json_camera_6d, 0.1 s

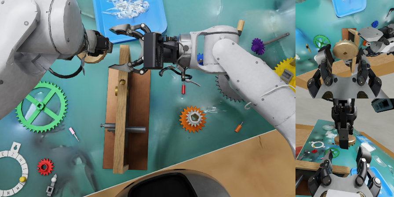R -81 -111 676, -100 -2 -2, 2 -100 -7, 76. L -123 -111 658, 9 -5 99, 100 2 -9, 75. Camera 946, 0 -18 -98
{"right": {"position": [-0.081, -0.111, 0.676], "rotation": [0.017, 0.066, -0.998, 0.020, -0.998, -0.065], "gripper": 0.076}, "left": {"position": [-0.123, -0.111, 0.658], "rotation": [0.018, -0.999, -0.050, 0.995, 0.022, -0.094], "gripper": 0.075}}

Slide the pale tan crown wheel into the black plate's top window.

{"right": {"position": [-0.080, -0.110, 0.675], "rotation": [0.014, 0.070, -0.997, 0.015, -0.997, -0.070], "gripper": 0.076}, "left": {"position": [-0.123, -0.111, 0.658], "rotation": [0.017, -0.999, -0.050, 0.995, 0.022, -0.094], "gripper": 0.035}}
